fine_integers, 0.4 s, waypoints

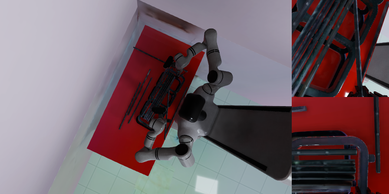R 159 -257 65, -20 3 -98, -10 -99 0, 14. L 106 117 103, -29 -12 -95, -87 -37 31, 11. Camera 302 68 1326, 2 -4 -100, -91 -42 0
15861,-25713,6479,-31061,1607,3180,1399,10635,11688,10313,23935,-15795,-2596,1062

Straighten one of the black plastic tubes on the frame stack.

15855,-25722,6479,-31071,1613,3185,0,9929,13263,10734,23887,-15462,-2896,0
